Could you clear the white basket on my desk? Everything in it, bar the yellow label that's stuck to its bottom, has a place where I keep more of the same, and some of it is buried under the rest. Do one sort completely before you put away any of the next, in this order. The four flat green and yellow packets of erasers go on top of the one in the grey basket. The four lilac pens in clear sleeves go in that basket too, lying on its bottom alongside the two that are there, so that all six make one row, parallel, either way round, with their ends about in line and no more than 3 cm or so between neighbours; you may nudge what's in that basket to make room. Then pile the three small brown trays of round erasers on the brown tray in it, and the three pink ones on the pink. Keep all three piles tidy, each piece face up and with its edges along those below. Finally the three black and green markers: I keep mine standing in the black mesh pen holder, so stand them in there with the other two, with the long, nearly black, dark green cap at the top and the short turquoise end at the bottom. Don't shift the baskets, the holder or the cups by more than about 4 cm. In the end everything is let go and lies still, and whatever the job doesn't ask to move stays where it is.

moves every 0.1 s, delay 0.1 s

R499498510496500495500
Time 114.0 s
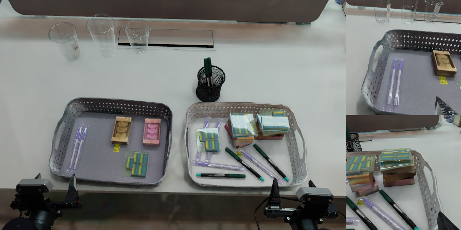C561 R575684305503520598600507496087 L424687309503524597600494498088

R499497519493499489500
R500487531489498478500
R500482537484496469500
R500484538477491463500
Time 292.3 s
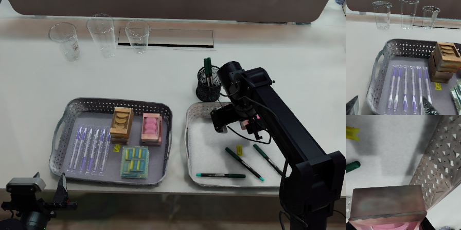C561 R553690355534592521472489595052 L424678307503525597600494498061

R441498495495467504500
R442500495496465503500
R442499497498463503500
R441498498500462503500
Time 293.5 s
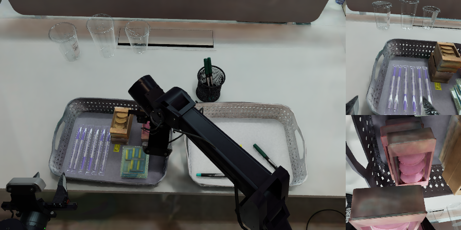C561 R487684349490591541401487505052 L424678307503525597600494498061

R487522499499493498500
R495522502
R497518502
R497511502
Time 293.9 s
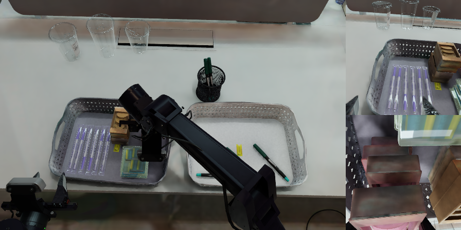C561 R483692347490592539400490497052 L424678307503525597600494498061

R497503503
R497499502
R498498502501500501514
R498498501500500501510
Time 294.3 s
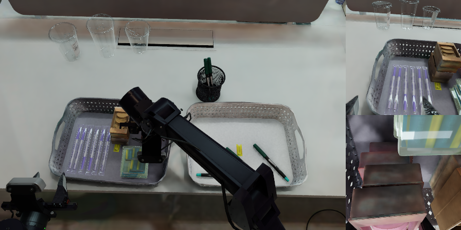C561 R482694348490591539401490497054 L424678307503525597600494498061

R498498501500499501506
hold
R499502500
hold
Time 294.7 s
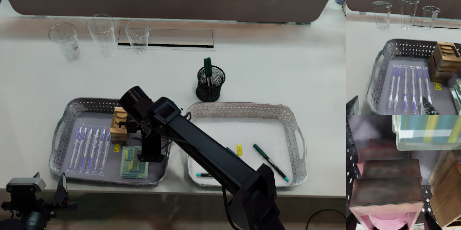C561 R482693348490591540401490497062 L424678307503525597600494498061

hold
hold
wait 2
R500489500501500501500
R500476500
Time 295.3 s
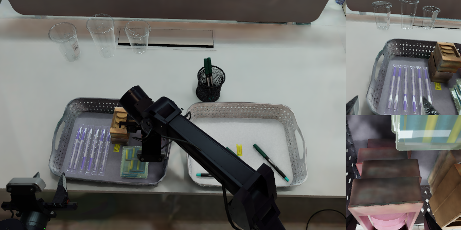C561 R482693348489591540401489497062 L424678307503525597600494498061

R511474497499507504494
R523482493496514506494
R537494489491527508487
R545497489489536511487
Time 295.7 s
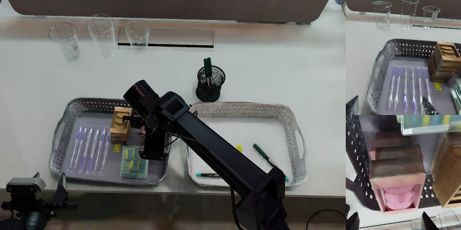C561 R487686347489592539401485508055 L424678307503525597600494498061

R546500487487544512487
R543502487486547512487
R540503486486550510491
R539504486485551509500
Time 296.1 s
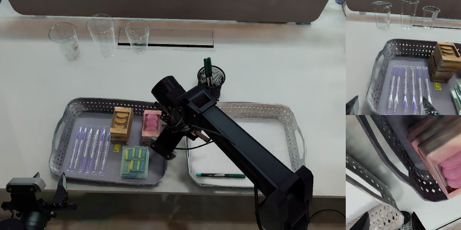C561 R504686344495596528423478559036 L424678307503525597600494498061

R539504486486553507500
R539504485487553505500
R540503485489553503500
R539503484489553502500
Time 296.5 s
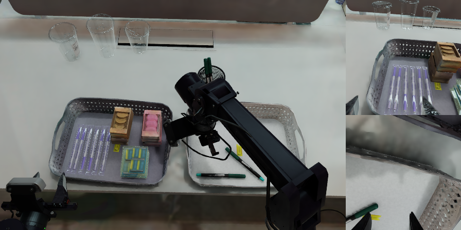C561 R520688340502599514477487596034 L424678307503525597600494498061

R541503485490553499500
R542503484491552498500
R544503484492547496500
R543502484494543495500
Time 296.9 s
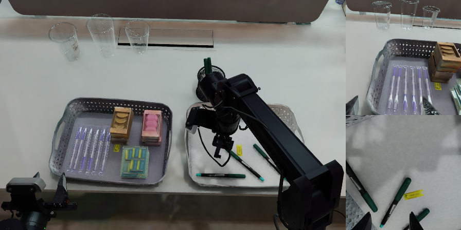C561 R536690336508600499540497592034 L424678307503525597600494498061

R535502487495531496500
R527501489497522497500
R514500493498511498500
R505499496499505499500
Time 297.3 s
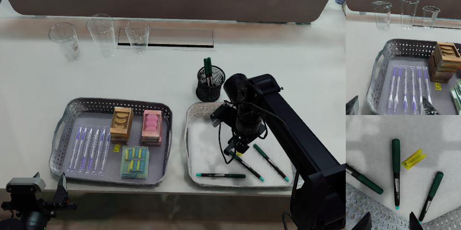C561 R548691332511599491570499571034 L424678307503525597600494498061

R501499498
R501499498
R501498498
R500499498
R500499498
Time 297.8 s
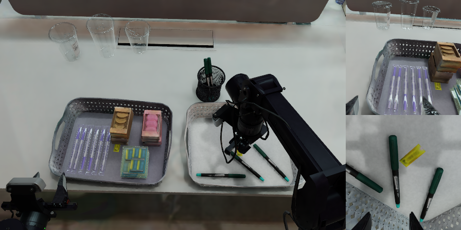C561 R549691332511599490572499570034 L424678307503525597600494498061

hold
hold
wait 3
R497512504500499500500
R493524508500498500500
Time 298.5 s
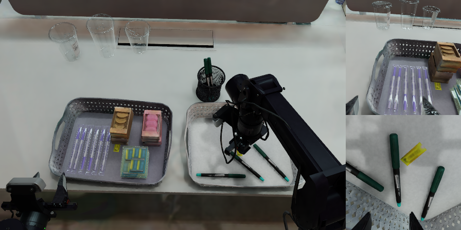C561 R549691332511599490572499569034 L424678307503525597600494498061

R490542513500496500500
R488554514500496500500
R492546511501497500500
R496534506
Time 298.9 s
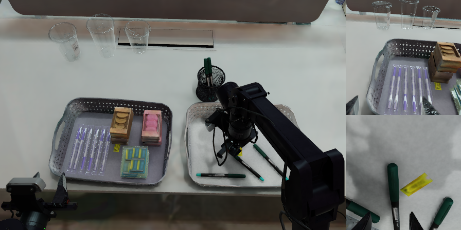C561 R546706335512599489570499571034 L424678307503525597600494498061

R500521504
R500516502
R501510501
R501506500
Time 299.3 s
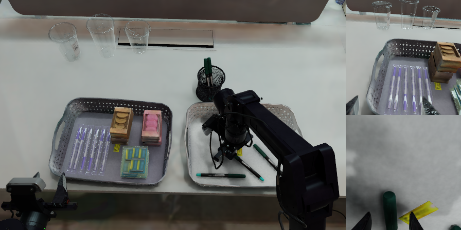C561 R545713336511599491570498572034 L424678307503525597600494498061

R501504500499499499494
R501504500499499499494
R501504499499499500487
R501502499499499500487
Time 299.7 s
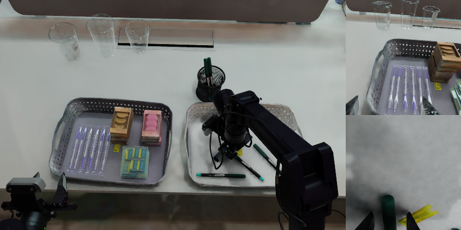C561 R545714336512599491569498572027 L424678307503525597600494498061

R500502500500500500487
R500501500500500500489
R500501500500500500491
R500501500500500500493
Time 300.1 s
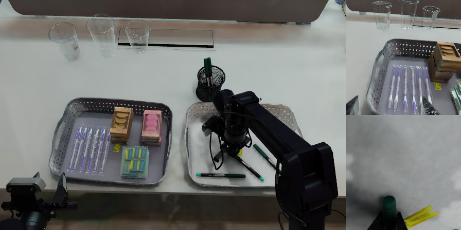C561 R545714336512599491569498572011 L424678307503525597600494498061

R500501500500500500495
R500501500500500500495
R500489499500500500504
R501478499
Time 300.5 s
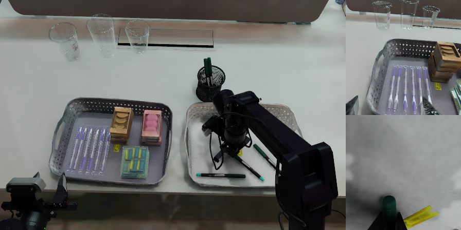C561 R545714336512599491569499572010 L424678307503525597600494498061

R499461503
R498450507
R498456506
R499467502
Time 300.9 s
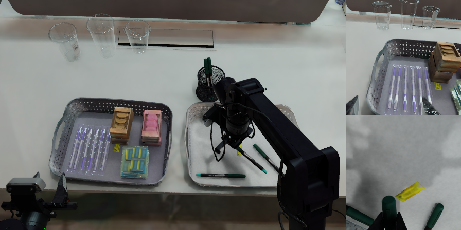C561 R544701339512599492569498572010 L424678307503525597600494498061

R500484499
R500494497
R500499498
hold
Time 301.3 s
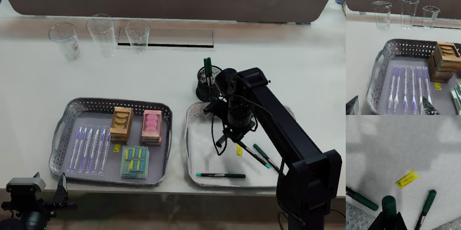C561 R544695339512599491569498572010 L424678307503525597600494498061

hold
R499498500
hold
hold
hold
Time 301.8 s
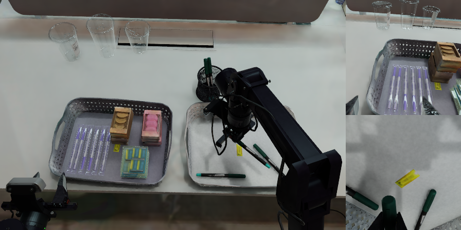C561 R544695339512599491569498573010 L424678307503525597600494498061

hold
R497492508503502501500
R494484516506504502500
R490473527514510505500
R488467534519514507500
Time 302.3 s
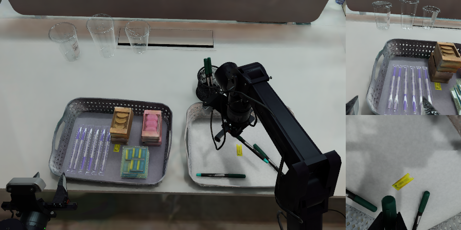C561 R543690344510599497571495570010 L424678307503525597600494498061

R486463540526517511500
R485461542531519515500
R484458544533520518500
R483457547533520521500
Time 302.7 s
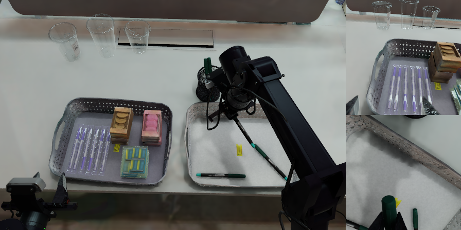C561 R538678356499596526585487551010 L424678307503525597600494498061

R483458546528517520500
R484457545525515519500
R488463536518510515500
R491469529512506511500
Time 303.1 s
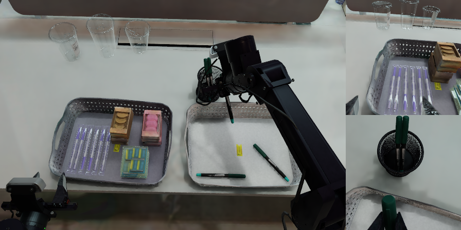C561 R533665370487582556595494530010 L424678307503525597600494498061

R495482517507503506500
R498494507503502502500
R500496504
R501496504
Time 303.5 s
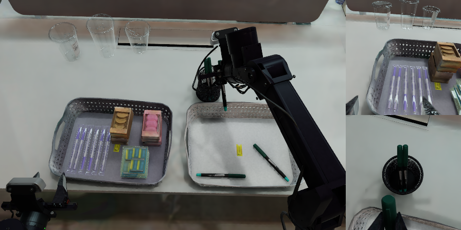C561 R531660375484577562596499526010 L424678307503525597600494498061

R501496504
R500495504
R500495504
R501497503
R501499502
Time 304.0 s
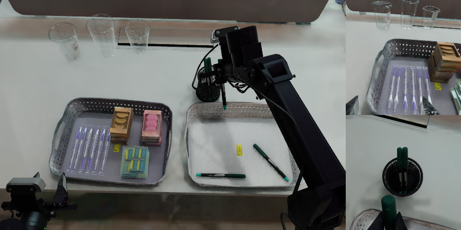C561 R530660376484576563597499526011 L424678307503525597600494498061

hold
hold
hold
R496497510506500502500
R492493520512500503500
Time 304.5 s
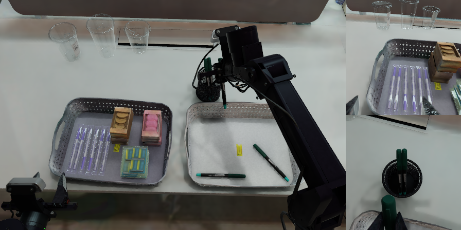C561 R530660377484575564597499526011 L424678307503525597600494498061

R488488533525500507500
R485482540537499510500
R483484542539499510500
R483484540537499509500
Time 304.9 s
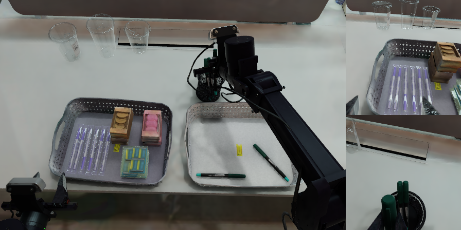C561 R527661388479552582597500525011 L424678307503525597600494498061

R489506525525500506500
R494532511513500503500
R498546503506500501500
R498549501504499501500
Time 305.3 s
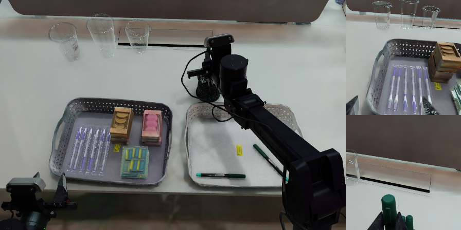C561 R524669396476528593597501524011 L424678307503525597600494498061

R498537501503499500500
R499525501503499500500
R499510501503500500500
R499506501
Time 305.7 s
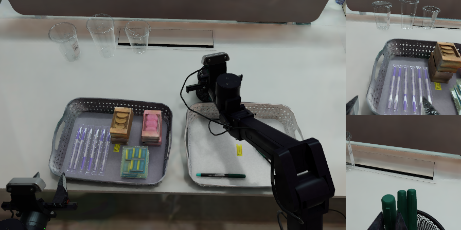C561 R524685396476527593597501524011 L424678307503525597600494498061

R499502500
hold
R499500500501499500514
R498500500501499500510
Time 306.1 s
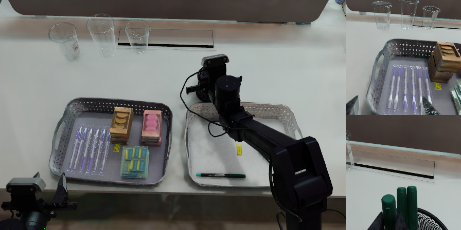C561 R523686396476526594597501524012 L424678307503525597600494498061

R499500500501499499505
hold
hold
hold
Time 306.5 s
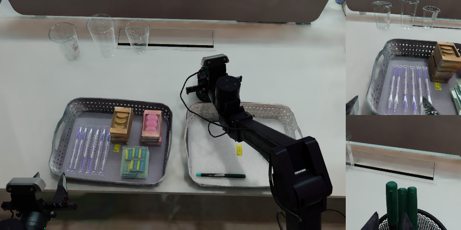C561 R523686396476525594597500525020 L424678307503525597600494498061

hold
hold
hold
hold
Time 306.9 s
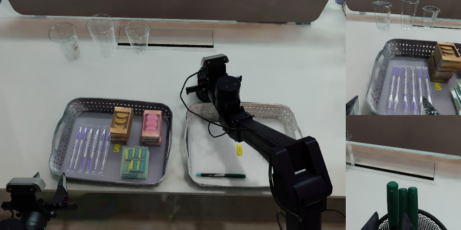C561 R523686396476525594597500525020 L424678307503525597600494498061

R503492489
R506484479
R516481467496500497513
R524485459491499494513
R533500453481497488507
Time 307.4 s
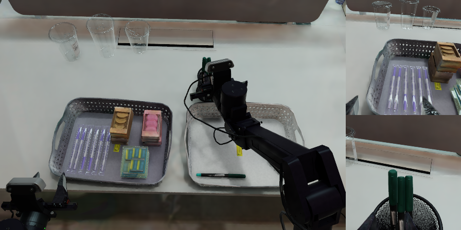C561 R527682386476529593597499526029 L424678307503525597600494498061

R539511450473496484500
R539516449465495482500
R537519448460494481500
R535519447458492482500
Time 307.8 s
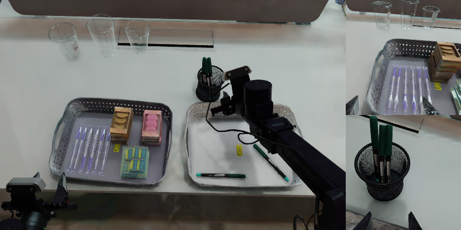C561 R542682370481562576594490532032 L424678307503525597600494498061

R536518444456492483500
R537518442457491484500
R539520438458489485500
R539517438464488488500
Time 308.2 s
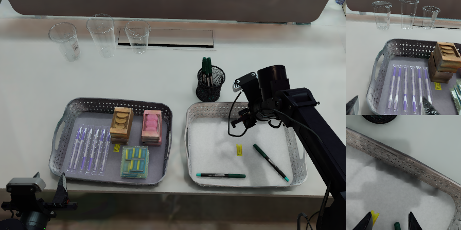C561 R555686354492593536588490546032 L424678307503525597600494498061

R539513440470488490500
R532508452479491493500
R524505463486493496500
R512501477493496498500
